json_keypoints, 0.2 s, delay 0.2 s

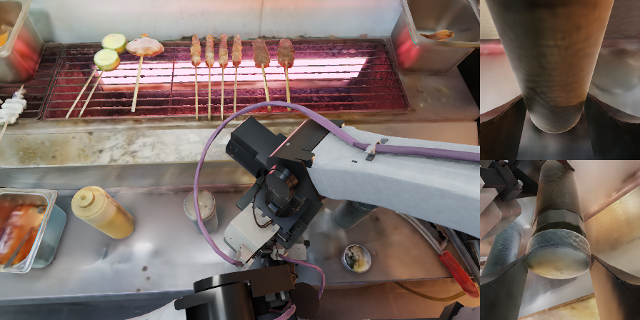R 245 -91 175, 2 2 -100, 69 73 3, 63. L 236 -88 28, 100 -3 -5, -3 -100 0, 58. Camera 59 9 708, 46 -2 -89, -2 -100 1
{"right": {"points": [241.6, -92.6, 294.6, 216.1, -120.7, 173.5, 273.0, -60.7, 175.8]}, "left": {"points": [116.7, -83.5, 34.7, 235.1, -126.7, 28.3, 237.8, -48.5, 27.9]}}

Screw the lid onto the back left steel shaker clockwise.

{"right": {"points": [243.9, -89.8, 281.1, 220.9, -113.6, 160.8, 268.2, -63.8, 161.5]}, "left": {"points": [116.7, -83.5, 34.7, 235.3, -119.7, 28.3, 237.5, -55.5, 28.0]}}
